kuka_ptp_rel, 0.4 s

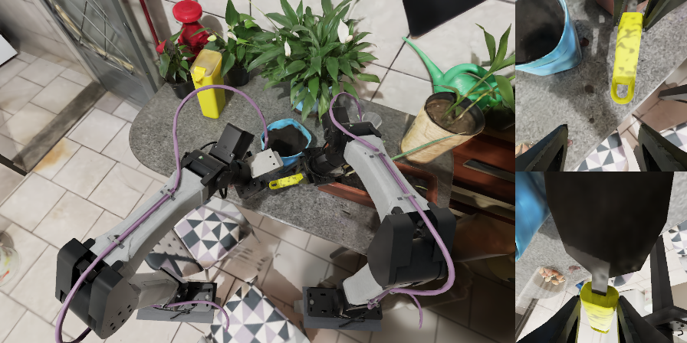R joints 10 98 80 -65 -24 81, 319 -104 167, 4 42 -91, -93 -31 -18, 27. L joints -30 82 67 -43 14 31, 292 16 204, 32 -47 -82, -89 -45 -10, 53. Camera -15 14 832, 46 1 -89, 4 -100 1

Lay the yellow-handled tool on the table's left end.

R: PTP_REL {A1 0.96, A2 1.81, A3 1.63, A4 0.21, A5 0.07, A6 -0.86}
R: GRIP(10.7)
L: PTP_REL {A1 -0.78, A2 1.02, A3 -0.28, A4 1.34, A5 0.27, A6 1.13}
L: GRIP(51.6)
